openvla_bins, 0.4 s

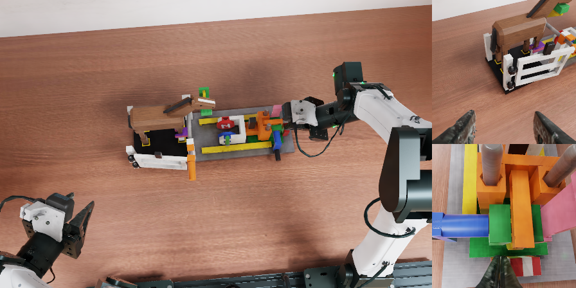R 188 -43 917, -66 20 72, -5 -97 22, 0. L -264 114 691, 32 -63 70, 93 35 -11, 40. Camera 910, 1 -33 -94

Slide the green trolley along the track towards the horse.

121 128 127 128 128 128 0 129 128 128 129 129 128 107
